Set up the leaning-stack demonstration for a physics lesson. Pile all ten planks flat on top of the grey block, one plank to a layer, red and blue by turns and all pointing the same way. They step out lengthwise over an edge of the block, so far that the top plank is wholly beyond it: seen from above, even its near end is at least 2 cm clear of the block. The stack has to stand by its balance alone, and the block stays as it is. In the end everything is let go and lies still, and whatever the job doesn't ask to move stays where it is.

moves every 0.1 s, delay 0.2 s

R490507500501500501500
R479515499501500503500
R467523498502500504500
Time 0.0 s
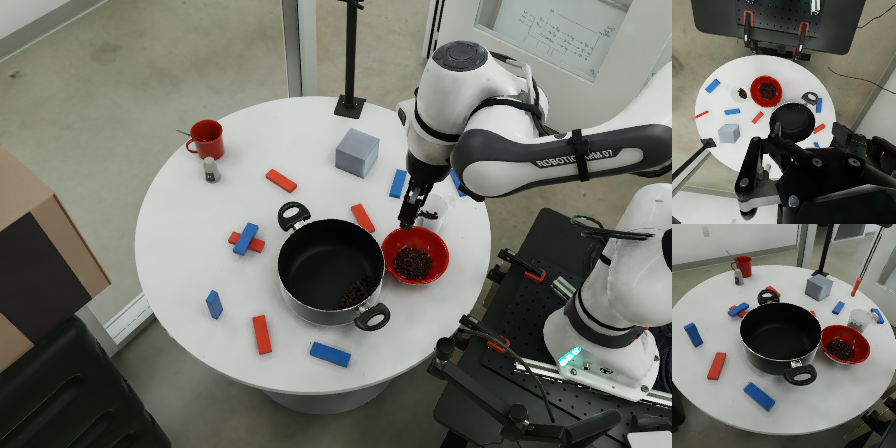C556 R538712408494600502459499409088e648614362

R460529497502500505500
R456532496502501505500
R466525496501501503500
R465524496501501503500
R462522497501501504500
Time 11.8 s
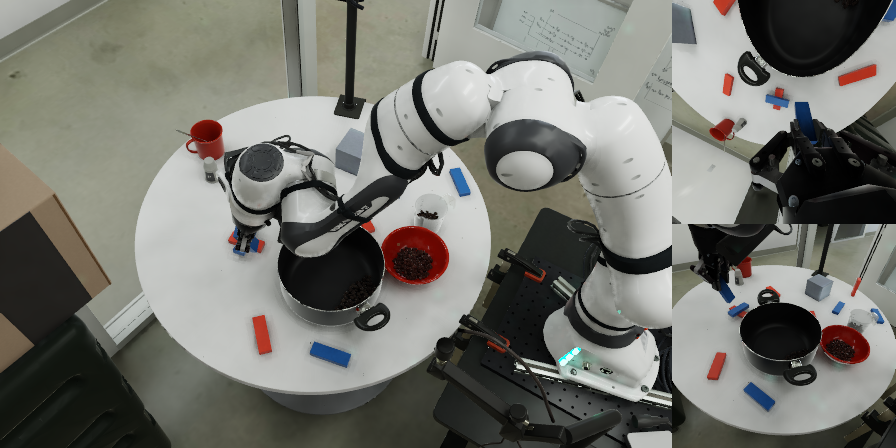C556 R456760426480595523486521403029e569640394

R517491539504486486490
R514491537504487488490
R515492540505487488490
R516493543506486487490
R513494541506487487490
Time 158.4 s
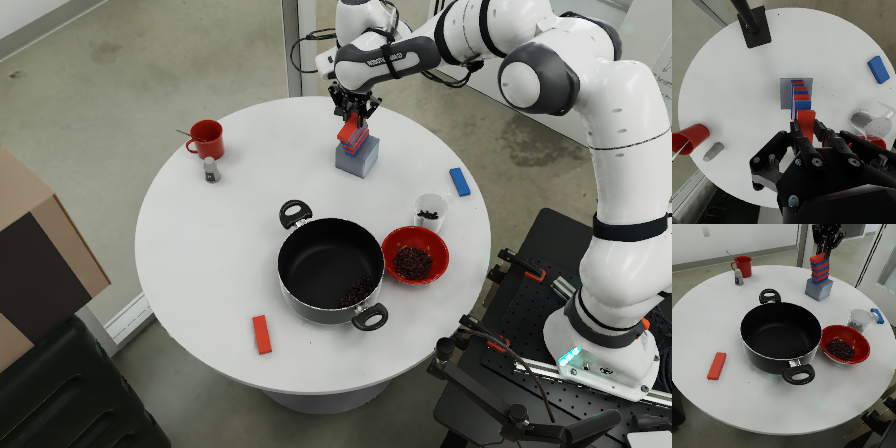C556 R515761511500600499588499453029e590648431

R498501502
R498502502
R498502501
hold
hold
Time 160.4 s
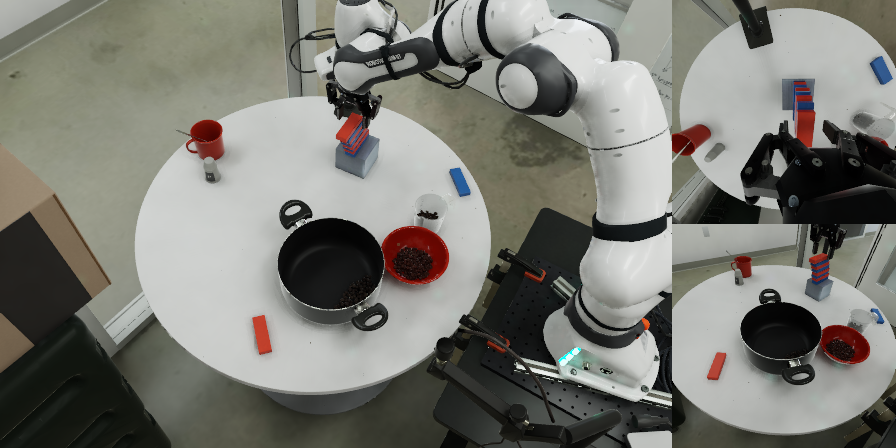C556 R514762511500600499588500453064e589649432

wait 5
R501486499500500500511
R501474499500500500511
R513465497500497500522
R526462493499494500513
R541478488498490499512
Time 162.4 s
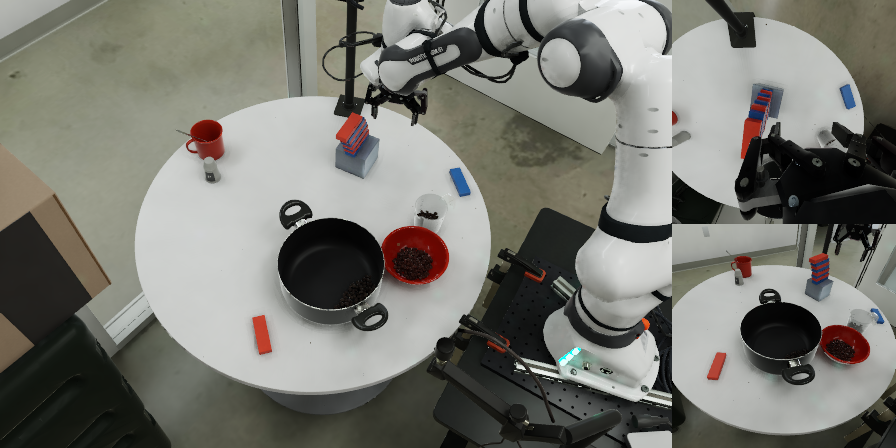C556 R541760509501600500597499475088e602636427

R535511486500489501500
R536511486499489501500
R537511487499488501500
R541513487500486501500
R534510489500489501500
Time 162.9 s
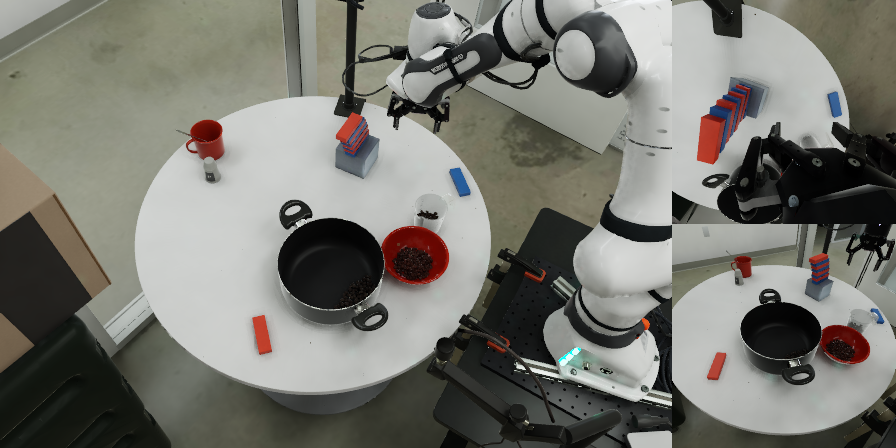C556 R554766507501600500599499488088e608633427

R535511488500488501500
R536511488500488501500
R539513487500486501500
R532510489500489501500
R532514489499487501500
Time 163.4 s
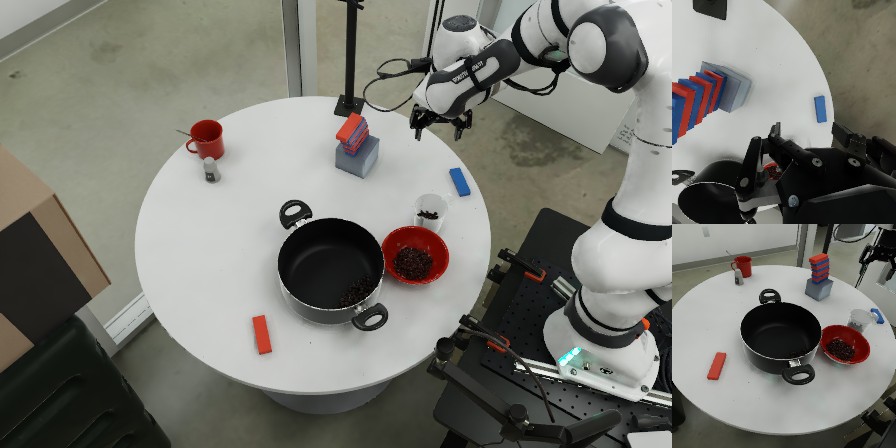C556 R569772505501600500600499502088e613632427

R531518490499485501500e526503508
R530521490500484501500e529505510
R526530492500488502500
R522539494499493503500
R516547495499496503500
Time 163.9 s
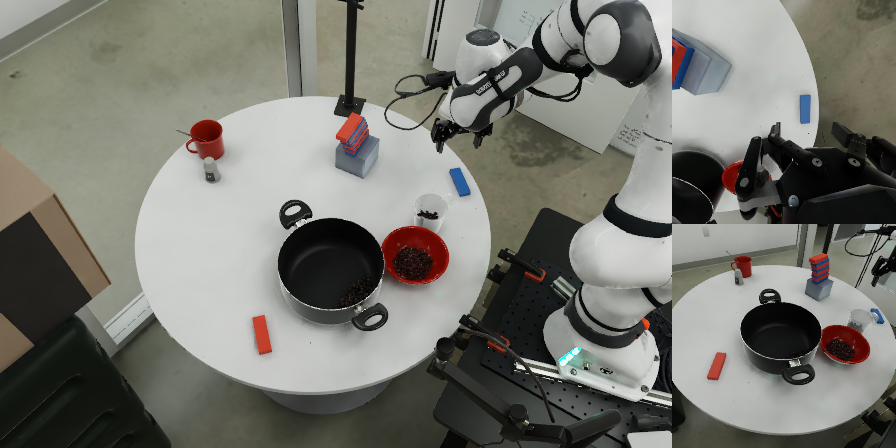C556 R582778502502600500598498518088e619632429

R508540497499498502500
R503540499e514528526
R500537502e513529525
R497535505
R496533508
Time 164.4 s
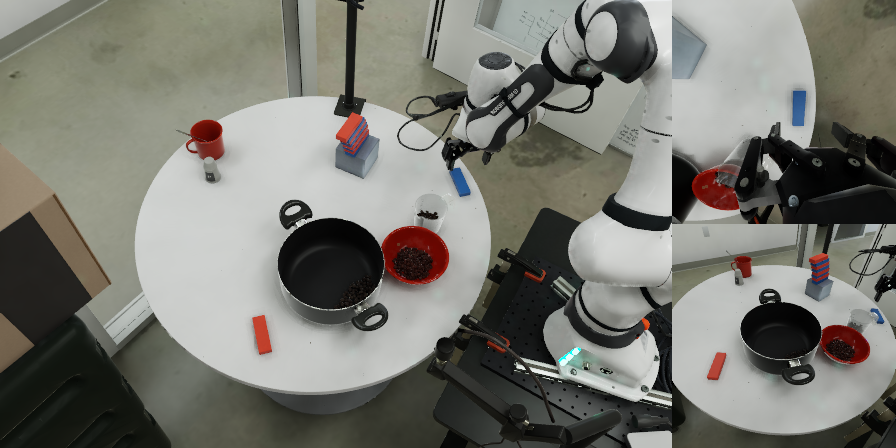C556 R589790499501600499597499522088e623637435

R495529508
R495523509
R496519509
R496517508e506517512
R496516508e506517511
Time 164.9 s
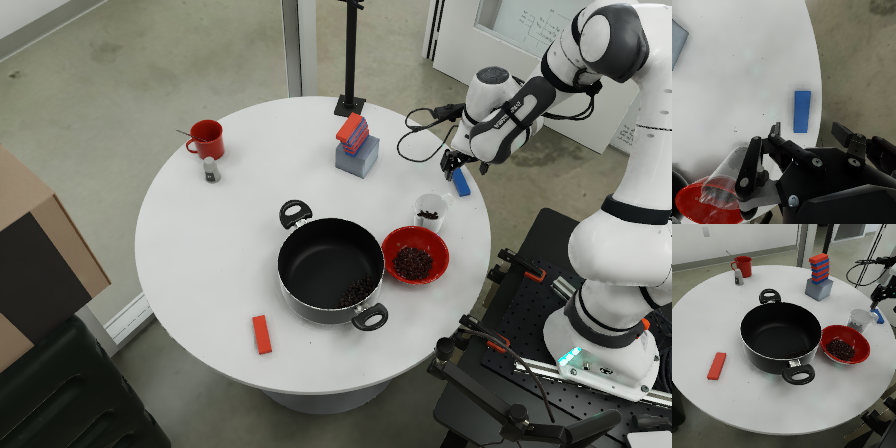C556 R589800499501600499597500523088e625644441

R496516507
R496516506
R496516506
R497513506
R497510507
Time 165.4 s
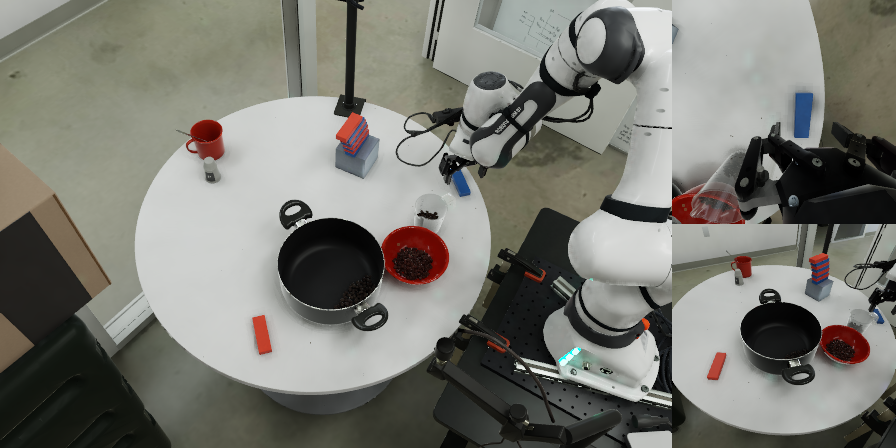C556 R589804499501600499597499523088e625647443

R498508507
R498506507
R498506506
R498506506
R498506505
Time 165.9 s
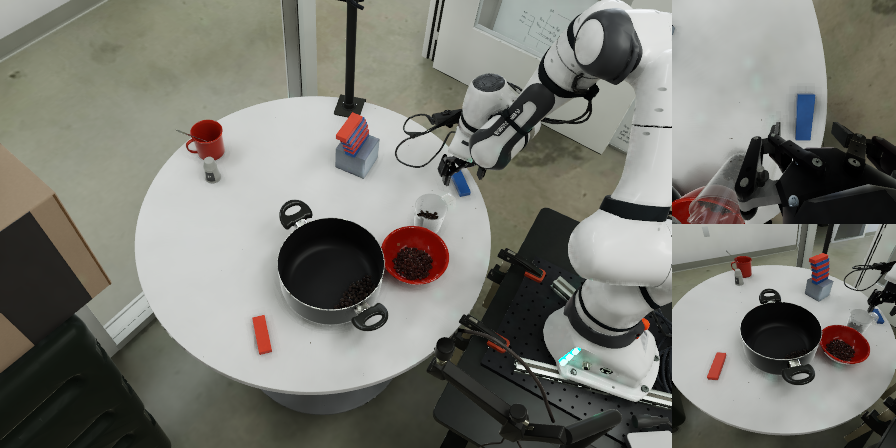C556 R589805499501600499597499523088e626649444

R499505503
R498503502
hold
R498499500
R498498499
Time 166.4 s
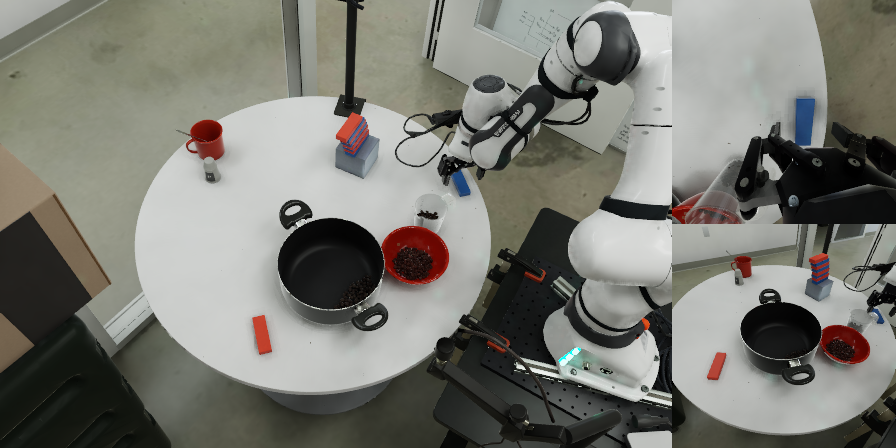C556 R589807501500600500598500522088e626651445

R500498498
R501498498
R501498498
R502498498
R501498498
R501498498
R501498498
R501498498
R501498498
R501498498
R501498498
R501498498
R501498499
R501498499
R501498500
hold
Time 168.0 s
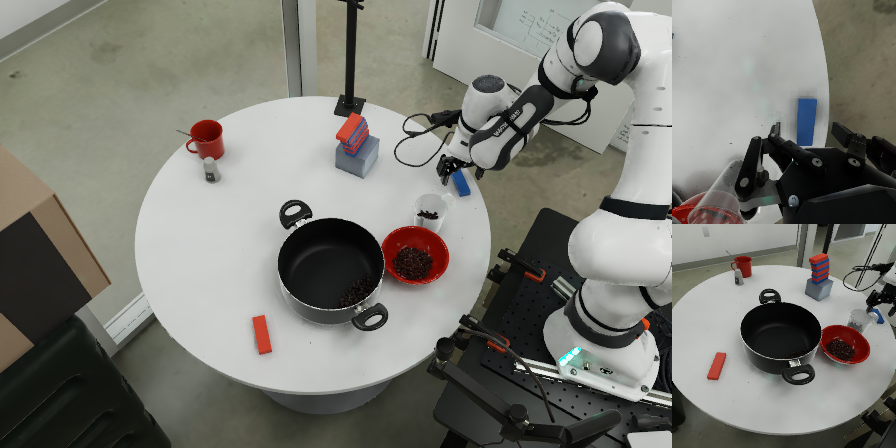C556 R588807501500600500598500522088e626651445

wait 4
R501503499
R501505499
R501505499
R500505500
R500504500500500500460
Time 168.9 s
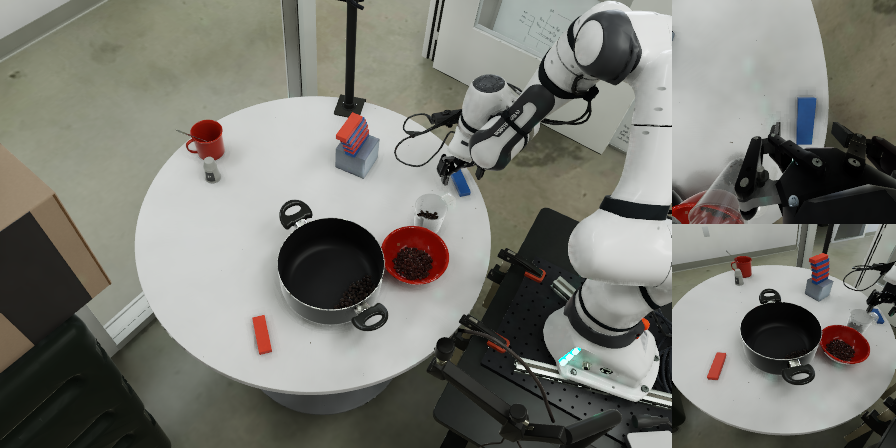C556 R588807500500600500598500522088e626651445

R500504501500500500460
R500504501500500500460
R500504501500500500460
R500504501500500500460
R500504501500500500460
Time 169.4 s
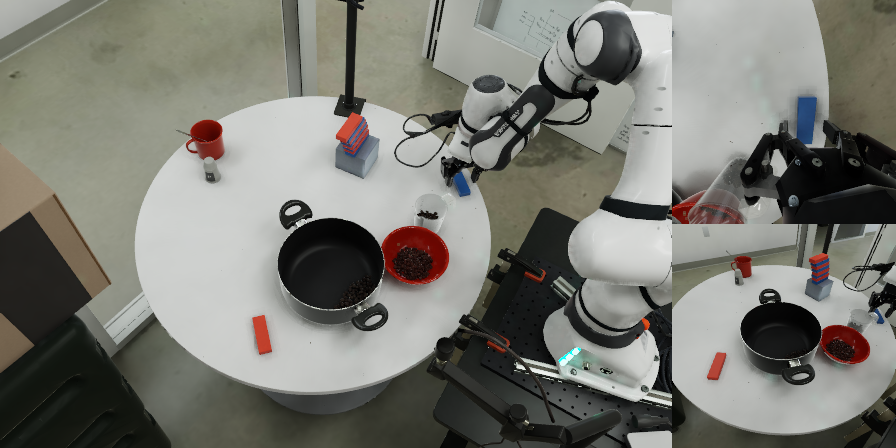C556 R588807500500600499598500522059e626651445

R500504501500500500460
R500504501500500500466
R500504501500500500471
R500504501500500500471
R500504501500500500471
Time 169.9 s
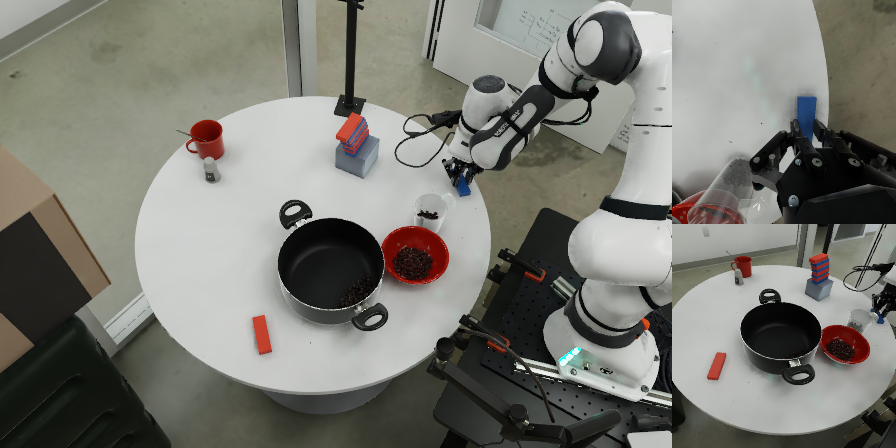C556 R588807500500600499598500522029e626651445

R500504501
R500504501
R500504501
R500503501
R500492502
R500480502
R500459501
R500437501
R498419500
R497408496
R499427490e514452459
R490434487499499499490e507458461
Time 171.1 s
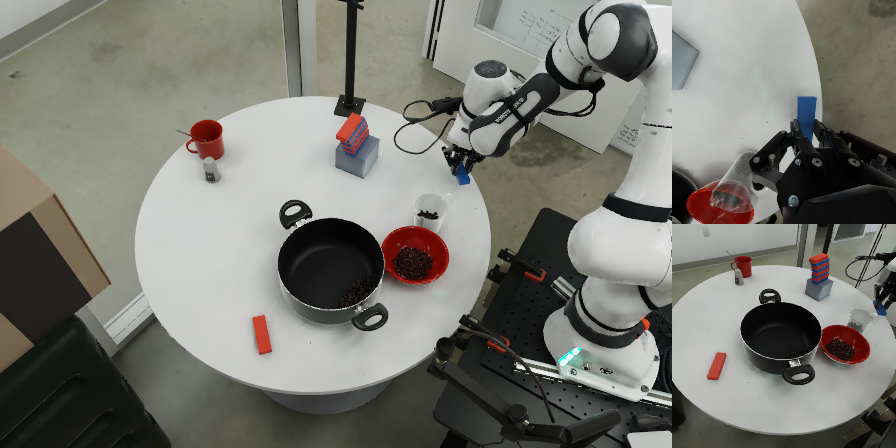C556 R587798503499600500598501521029e629646442

R480439485499501499490
R469449487499507500490
R462455489499512500490
R461462490499514499490
R459469492499514499490
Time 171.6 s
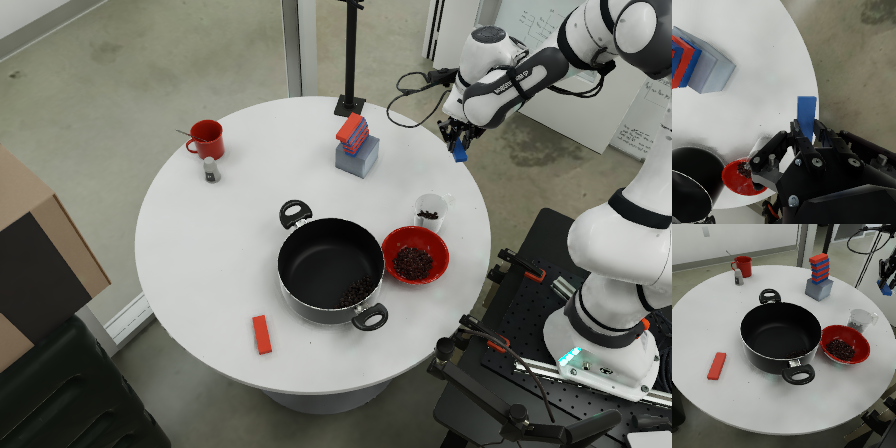C556 R579775503499600500598501518029e630633431

R456473495499514499490
R453474498499514499490
R466479498499510500490
R465480500499510500490
R463481500499511500490
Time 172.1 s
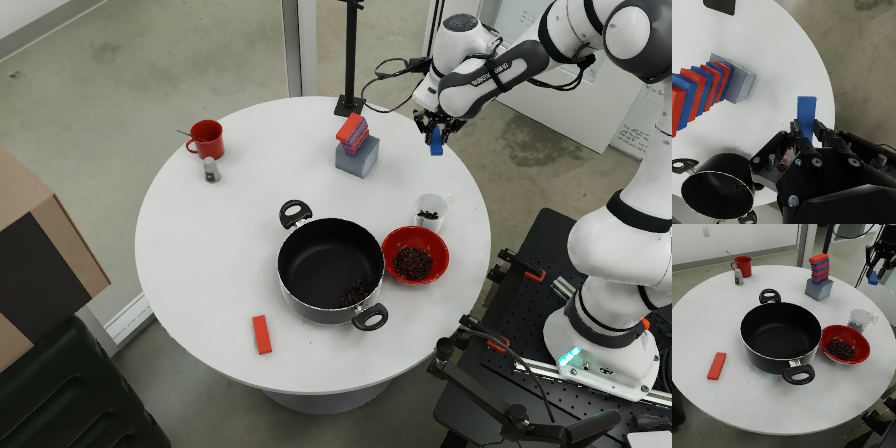C556 R564767501500600501600500501029e624631428

R457480501498513500490
R464483500498510501490
R461484500498510501490
R459485501498511501490
R454483501498512501490
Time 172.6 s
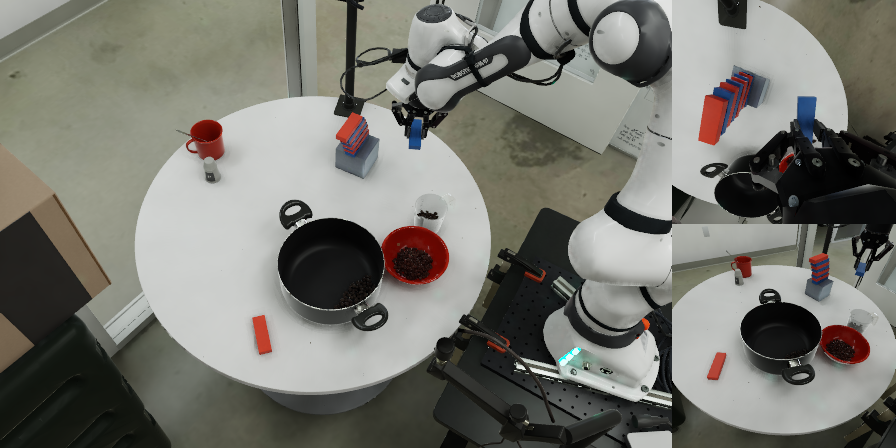C556 R552762501501600501599500490029e618631428

R463486501498509501490
R460485501498509501490
R459485501498511501490
R453483502498513501490
R462486501498510501490
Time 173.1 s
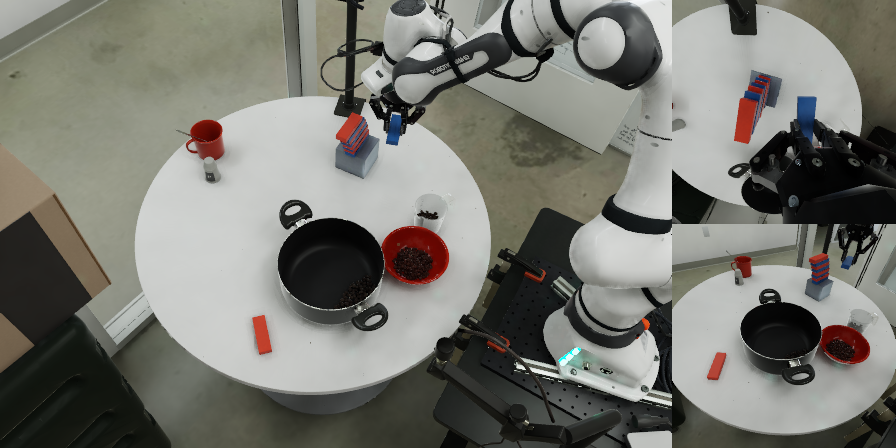C556 R538758501501600501597500477029e612634429

R460485500498509501490
R458484501498510501490
R455483501498511501490
R461485501497509501490
R464490500497509502490
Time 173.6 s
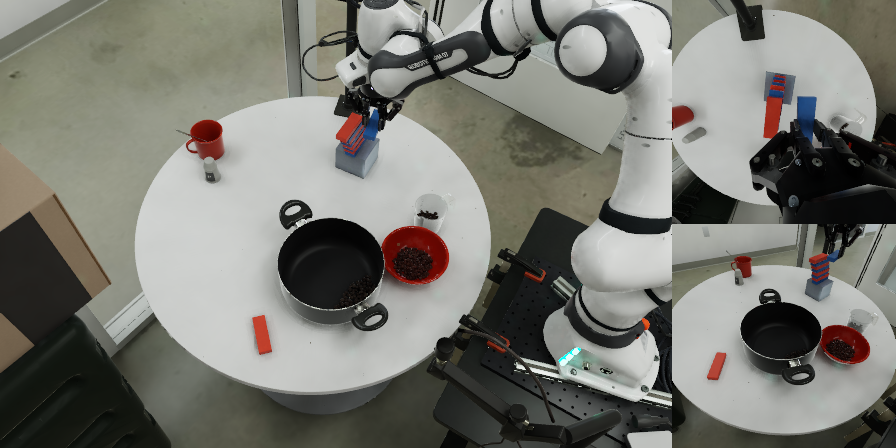C556 R525755502501600502594500465029e606638431

R469495500497508502490
R472498501497507502490
R474498500497506501490
R478497499498505501490
R484498499498503501490
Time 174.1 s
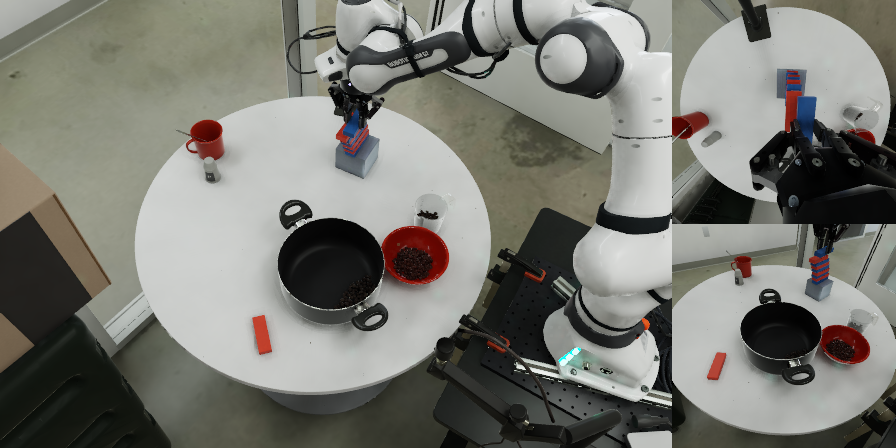C556 R514754502501600502590500456029e600642432

R489499498
R493501499
R494501499
R494502499
R493500499
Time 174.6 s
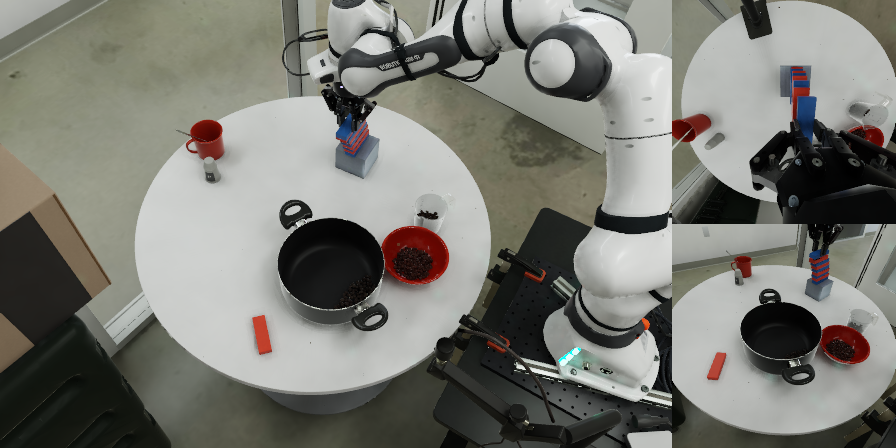C556 R511756502501600501588500453029e597645434

R492497499
R492495499
R493495499
R493495499
R494495499
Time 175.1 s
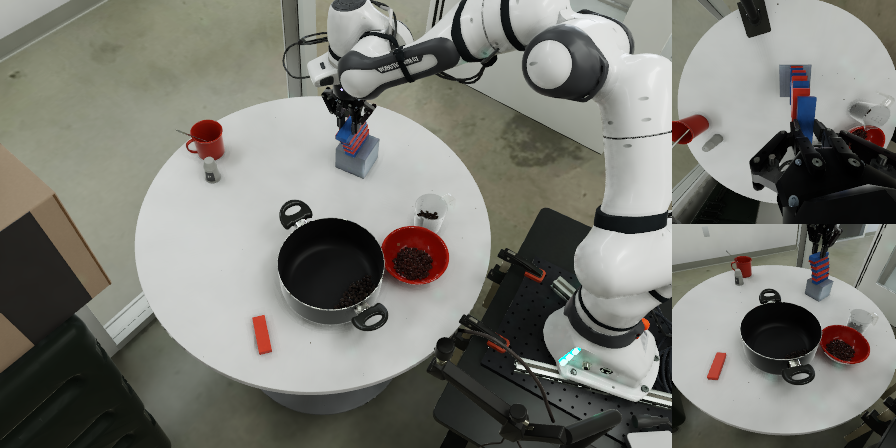C556 R511758502501600500588499453029e597646434

R495496499
R497497499
R500498499
hold
hold
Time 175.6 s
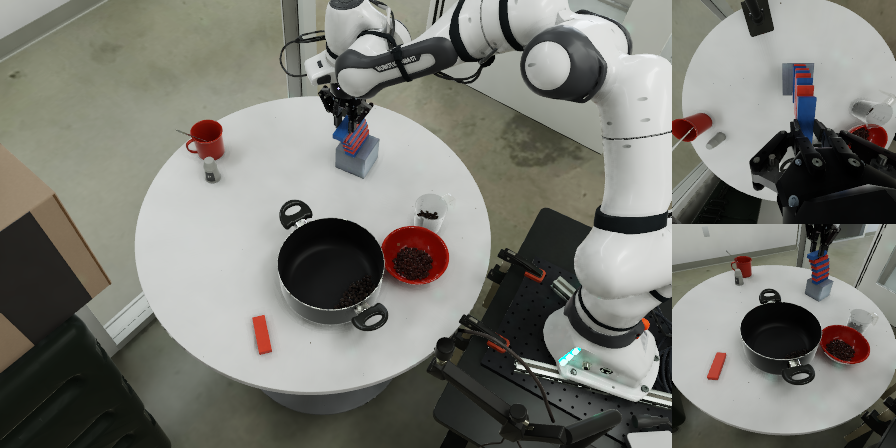C556 R509757502500600500588500453029e596646434

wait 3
R501501499
R501502499
R501502499
R501502499
R501502499
R501502499
R501502499
R501502499
hold
hold
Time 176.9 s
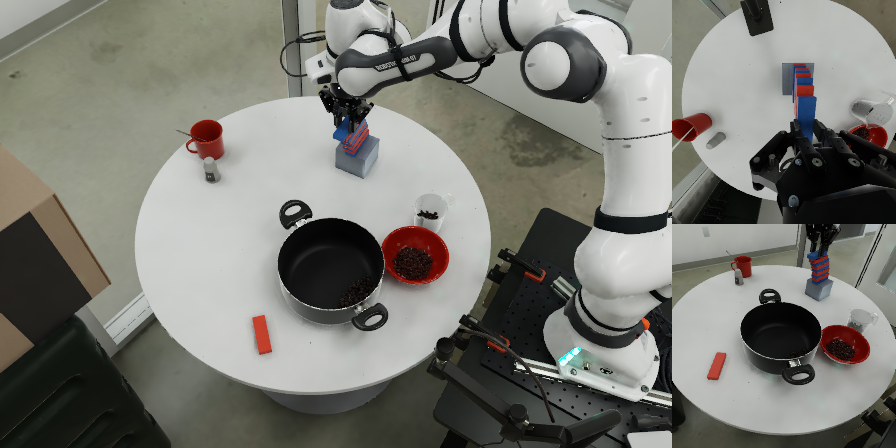C556 R509757502500600500588500453029e596646434

hold
hold
hold
R500500500500500500535
R500500500500500500535
R500500500500500500535
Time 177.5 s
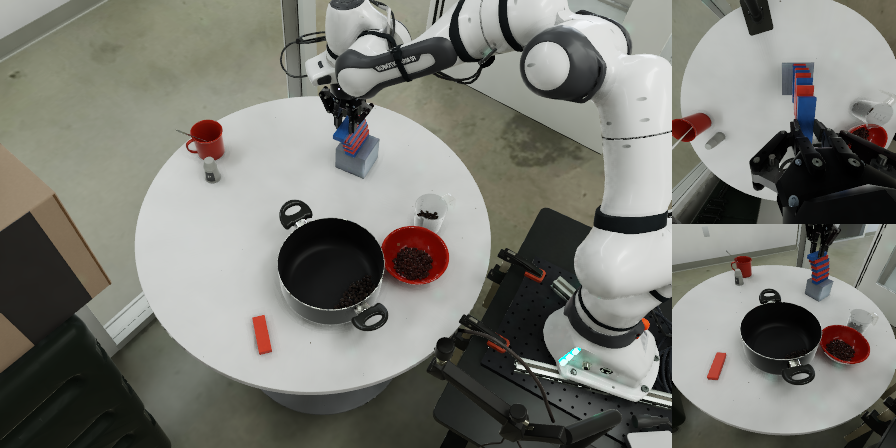C556 R509757502500600500588500453029e596647434

R500500500500500500526
R500500500500500500516
R500499500500500500507
hold
hold
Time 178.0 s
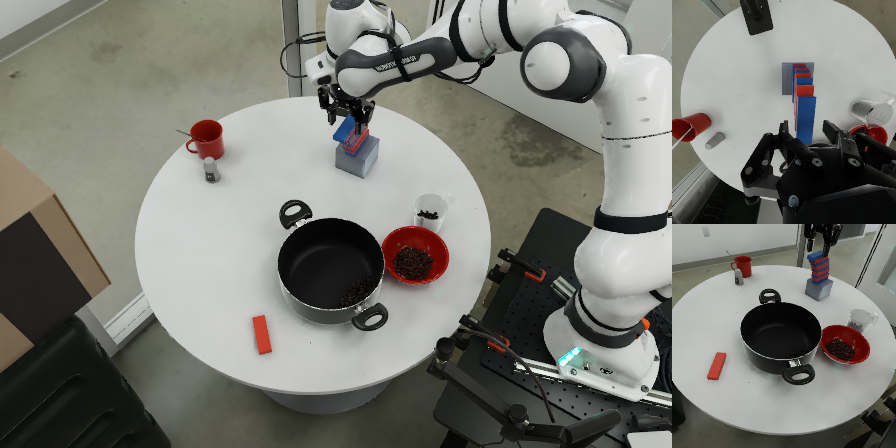C556 R509757502500600500588500453064e596646434

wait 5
R500487500500500500511
R500474500500500500511
R495460488500498500522
R491449476500497500514
R487459463500494500512
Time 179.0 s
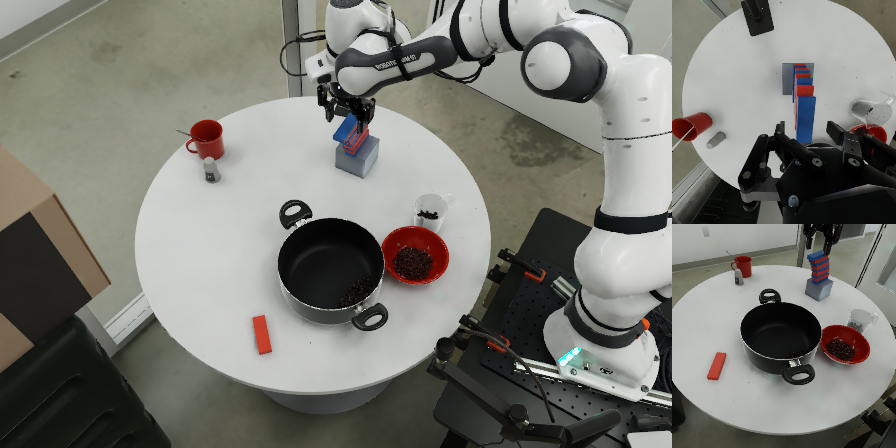C556 R509757502500600500588500453075e596646434

R486473454500492499500
R488489450500491499500
R494499460500493499500
R494501462500493499500
R491501463501493500500
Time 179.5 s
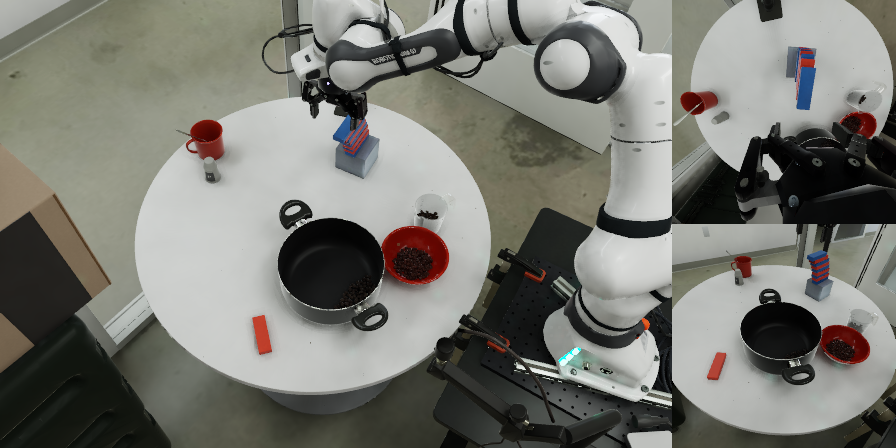C556 R502744490499600499592501461089e597639428

R487499459501493501500
R489498467502494501500
R488497465502494501500
R487496464502493501500
R485497460502493501500
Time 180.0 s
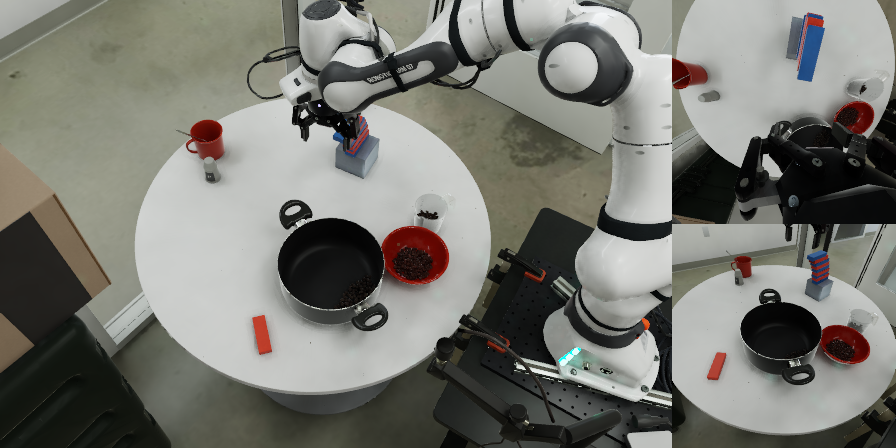C556 R498745475501600498595499469089e595636424

R488497468503494501500
R488497466503494502500
R487497465503494502500
R485497461503493502500
R488497469503495501500
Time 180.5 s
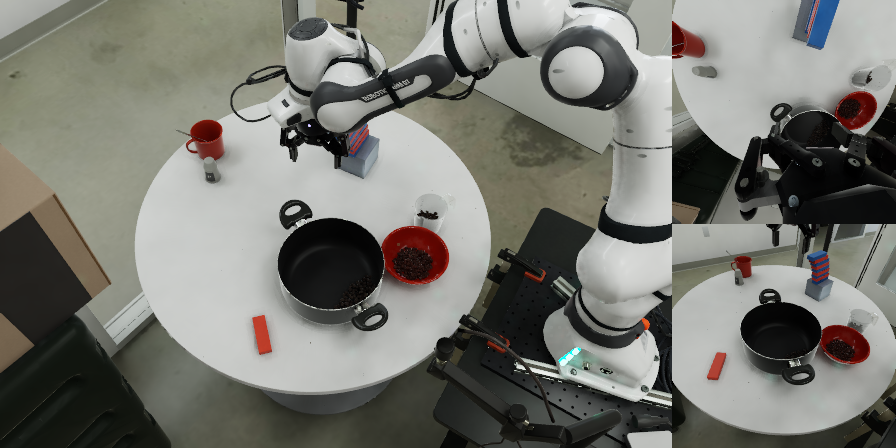C556 R492745461501600497598499479089e593634421

R487497468503494501500
R486497467504494501500
R484498463504494501500e493493483
R487497471504495502500
R486497469504495502500
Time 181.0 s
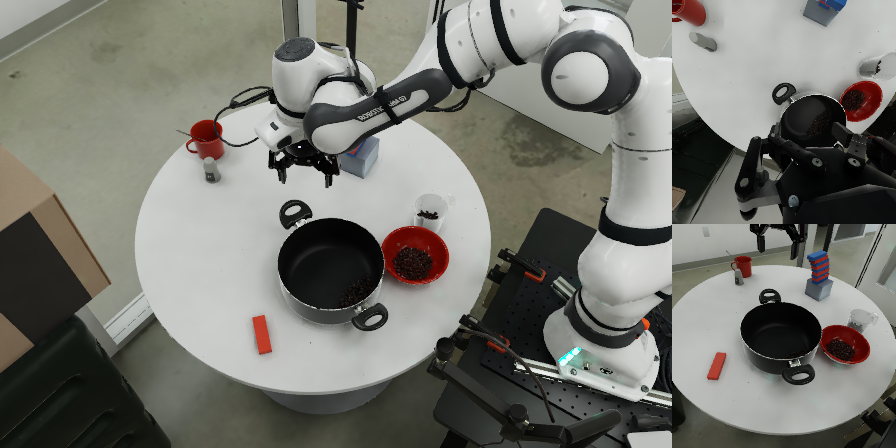C556 R487746447501600496599498488089e591633417

R486497469504495502500
R484497465504494502500
R486497472504496502500
R485497469504495502500
R484498468504495502500
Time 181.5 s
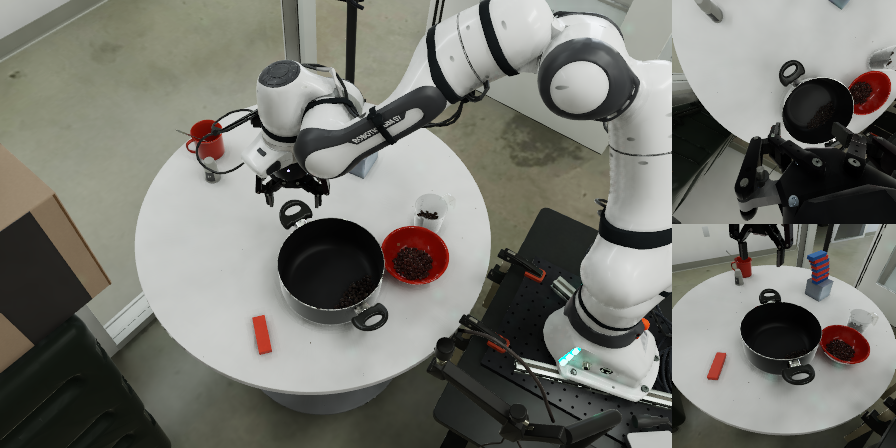C556 R481746433501600496600499497089e588633413

R482498463503494502500
R484499471503495502500
R483500469503495502500
R482501468503495502500
R479502463502494502500
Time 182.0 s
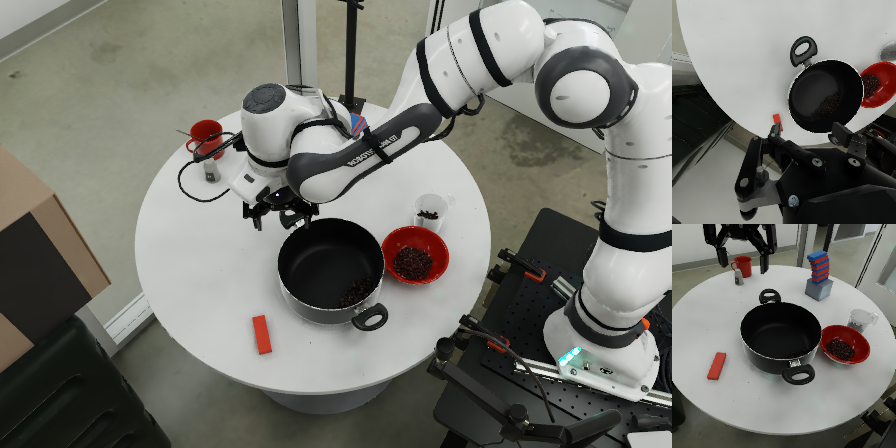C556 R477746419501600497600499506089e585633410

R481502469502496501500
R479504468502495501500
R476505467501494502500
R473506463501493502500
R476505471501494501500
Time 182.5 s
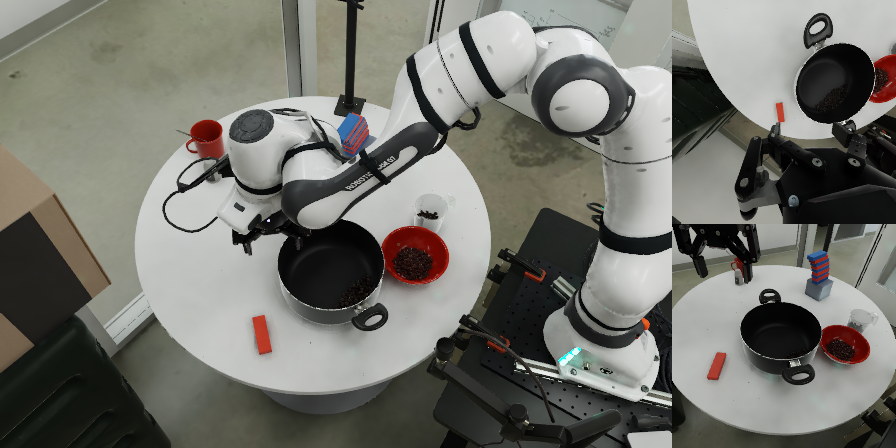C556 R473746406501600499599499515089e581633406

R477514473501496501500
R478523476501497501500
R478531475501497501500
R480527482
R481533488
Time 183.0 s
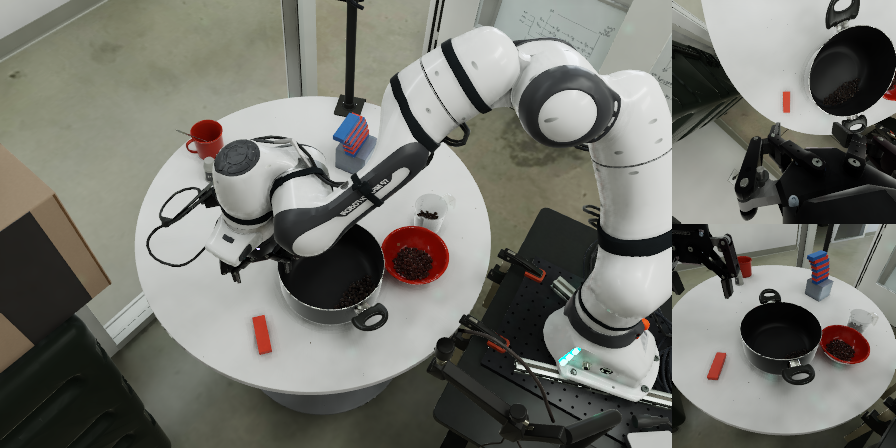C556 R468750393501600499597499525089e576637405

R482539495
R483546499501502503500
R484539500501502503500e481523499
R485541500501502503500e480525499
R485542500501502503500
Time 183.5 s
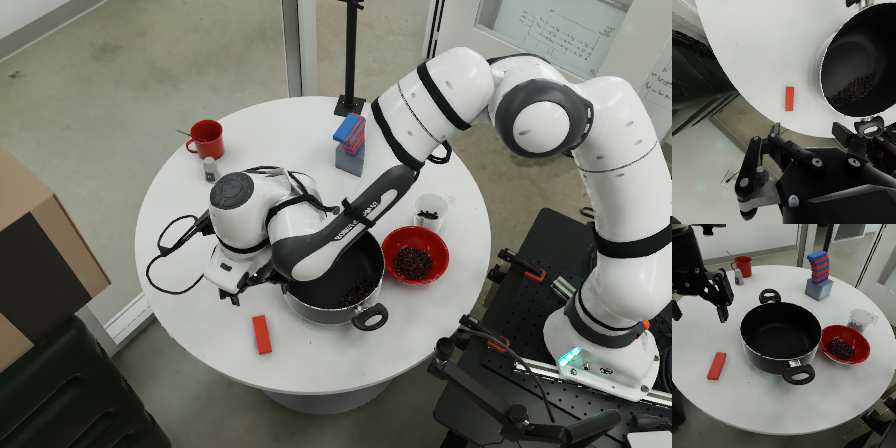C556 R467763388502600499596498527089e570643405

R485545500501502503500
R486537500501502503500
R486540501501502503500
R486543501501502503500
R486548501502502503500
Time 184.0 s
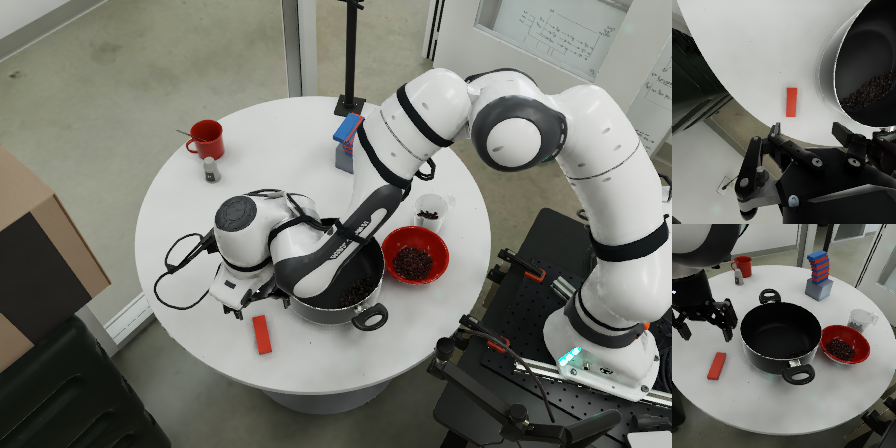C556 R466777388503600498596498527089e565651405

R486540500502502503500
R486540499501502503500
R485536499501502503500
R485533501501502504500
R486530501502502504500
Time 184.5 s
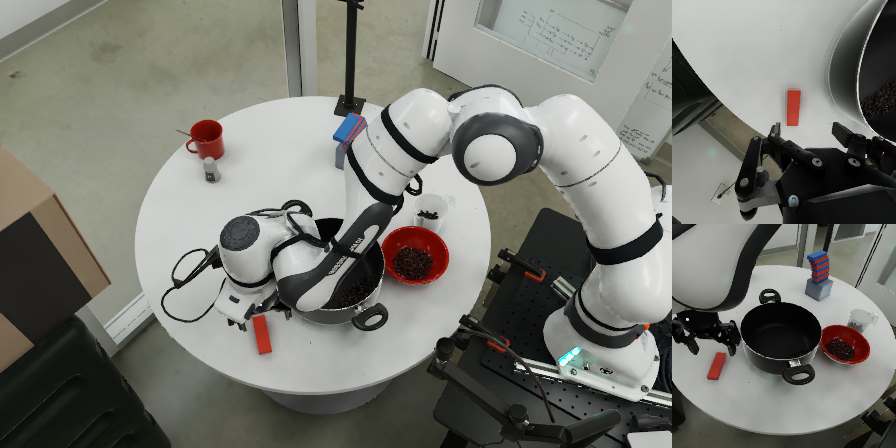C556 R466791388503600498596498527089e560659406

R487527500502502503500
R487520500502502503500
R487517499501501503500
R487514500501501503500
R488514501501501503500
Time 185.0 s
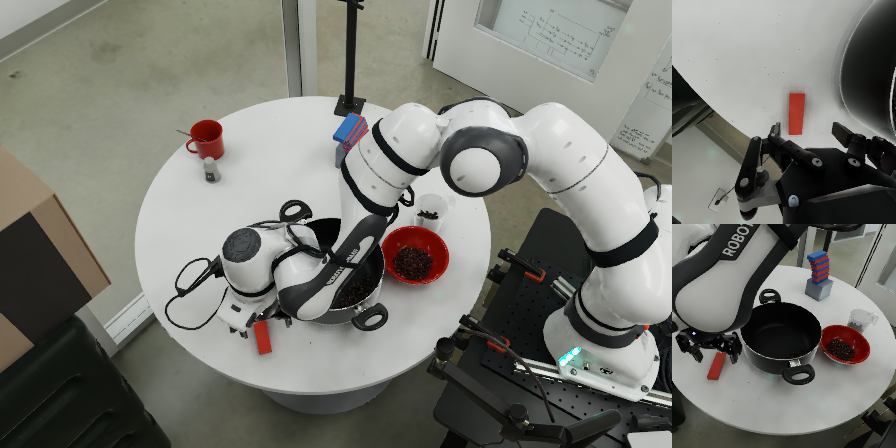C556 R466800388503600498596498527089e558665406

R489515501502501503500
R489516501502501503500
R489516500502501504500
R489512499501501504500
R489509500501501503500
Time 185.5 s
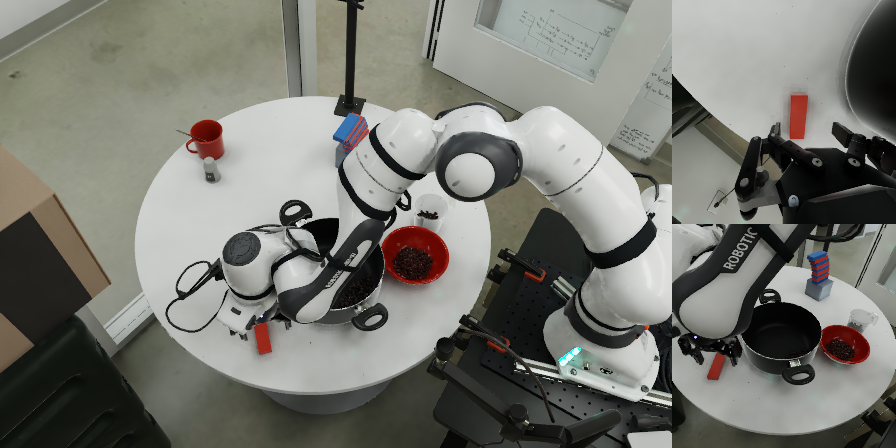C556 R465803388503600498596498526089e557668406

R490506500502502503500
R490505500502501503500
R490504500502501503500
R491505500502501503500
R492505500
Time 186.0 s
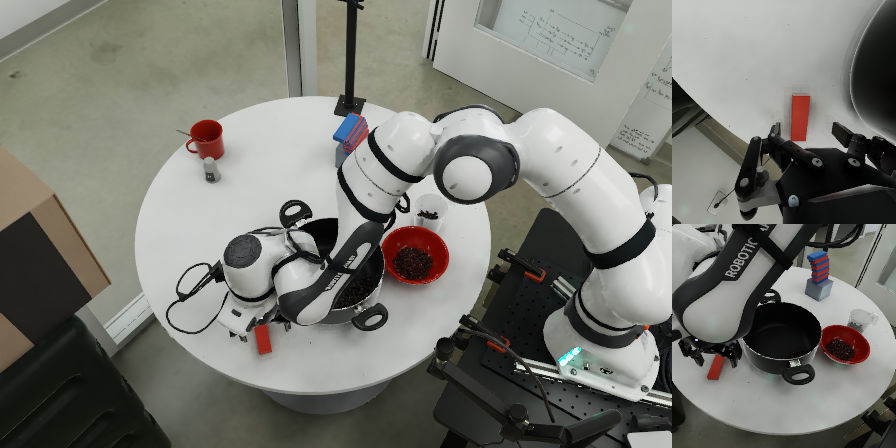C556 R465805388502600498596498527089e556669405

R494504500
R497503500
hold
hold
hold
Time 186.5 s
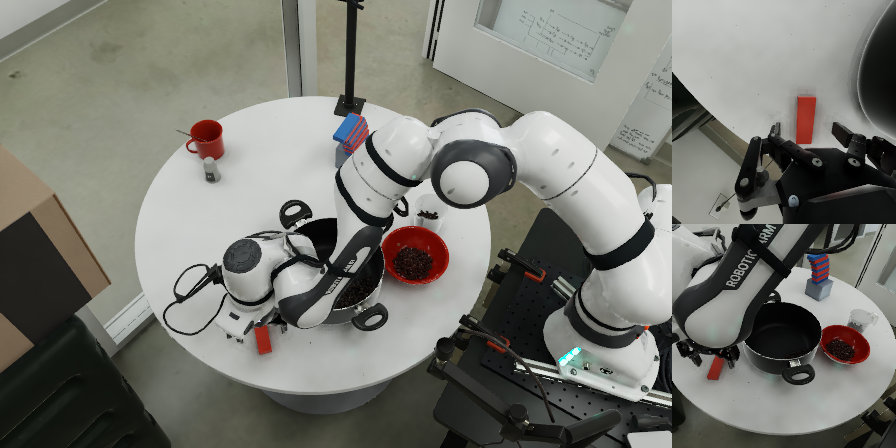C556 R463807388500600500597500526089e555671405

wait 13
R501501500
R501504500
R501504500
R501504500
R501504500500500500460
R501504500500500500460
R501503500500500500460
R500503500499500500460
